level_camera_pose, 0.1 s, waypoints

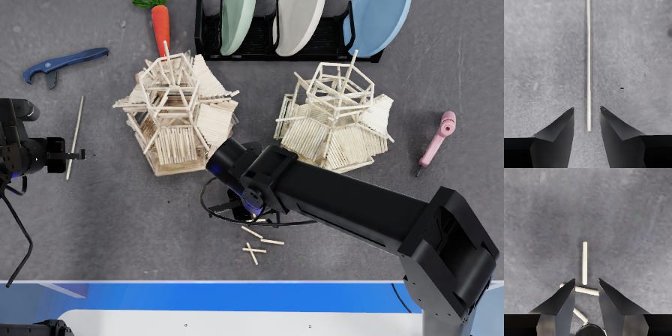R 19 804 267, -5 98 19, 96 0 27, 19. L -354 763 351, 1 87 48, 100 0 -1, 21. Camera 848, 2 92 39, 100 -2 0
R505701317495598519596500527019 L411691338501587548600500499021

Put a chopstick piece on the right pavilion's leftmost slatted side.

R503709320495598519596500527018 L412691338500587549600500500022
